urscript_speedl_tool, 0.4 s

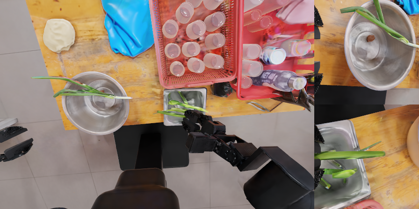R 111 582 -247, -45 89 3, 22 8 97, 8. L -476 515 -290, 59 79 17, 26 1 -96, 32. Camera 738, -1 95 -31, 100 1 0

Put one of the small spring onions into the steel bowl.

speedl(in_tool([0.240, -0.047, 0.105, -0.07, -0.19, 0.05]), a=5) # right
rq_move(244) # right
speedl(in_tool([0.000, 0.000, 0.000, 0.00, 0.00, 0.00]), a=5) # left
rq_move(152) # left
